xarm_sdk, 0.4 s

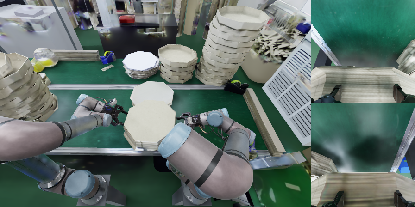R 356 -206 167, 11 83 -55, -99 13 0, 86. L 401 146 164, -11 -83 -55, 99 -12 -1, 88. Camera -116 -54 970, 63 -1 -77, 0 -100 1
right.set_servo_cartesian([355.8, -205.7, 167.4, -179.6, 56.7, -97.1])
right.set_gripper_position(832)
left.set_servo_cartesian([401.1, 145.9, 164.4, -179.4, 56.3, 83.5])
left.set_gripper_position(850)

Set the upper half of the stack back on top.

right.set_servo_cartesian([384.4, -204.8, 169.5, -179.6, 56.9, -97.6])
right.set_gripper_position(830)
left.set_servo_cartesian([430.7, 143.8, 167.5, -179.5, 56.8, 82.4])
